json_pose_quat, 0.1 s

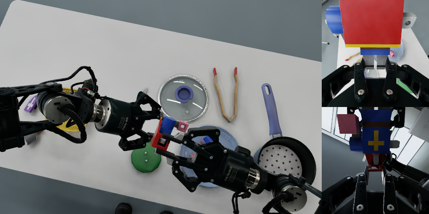R 299 -18 403, 15 98 16, -90 20 -38, 30. L 358 -1 270, 10 -76 -64, -90 21 -39, 43. Camera 205 -28 992, 27 5 -96, 19 -98 0
{"right": {"position": [0.299, -0.018, 0.403], "rotation": [0.664, -0.511, 0.400, 0.372], "gripper": 0.030}, "left": {"position": [0.358, -0.001, 0.270], "rotation": [0.186, 0.502, -0.754, 0.380], "gripper": 0.043}}

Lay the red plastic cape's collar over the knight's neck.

{"right": {"position": [0.304, -0.018, 0.392], "rotation": [0.664, -0.508, 0.403, 0.371], "gripper": 0.000}, "left": {"gripper": 0.000}}
